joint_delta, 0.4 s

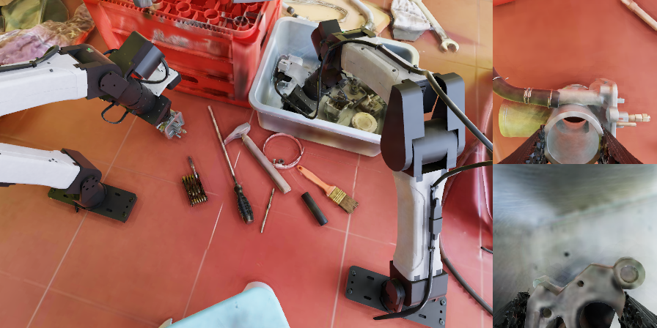R joints 32 135 110 -58 -28 -42, 363 -26 43, -17 45 -88, 94 -18 -27, 58. L joints -22 67 39 -42 -3 -8, 228 264 81, 32 -9 -94, -25 -97 1, 33. Camera -113 -59 728, 39 12 -91, 31 -95 1

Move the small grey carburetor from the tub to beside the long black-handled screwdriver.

R472478593378501488459 L538468601361515531467
